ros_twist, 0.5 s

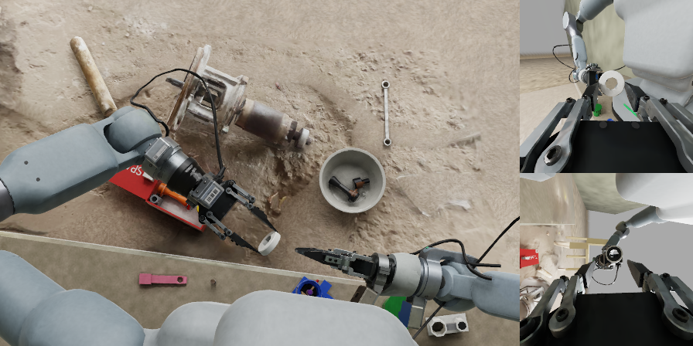R 192 -23 500, 6 97 22, -15 -20 97, 63. L 203 50 525, -50 -86 -4, -86 50 -1, 45. Camera 100 44 1551, 21 3 -98, 14 -99 0

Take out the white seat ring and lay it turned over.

right_twist: {linear: {x: 0.004, y: 0.018, z: 0.021}, angular: {x: 0.14, y: -0.03, z: -0.03}}
right_gripper: {position: 0.061}
left_twist: {linear: {x: 0.000, y: -0.001, z: 0.005}, angular: {x: -0.01, y: -0.01, z: 0.00}}
left_gripper: {position: 0.000}
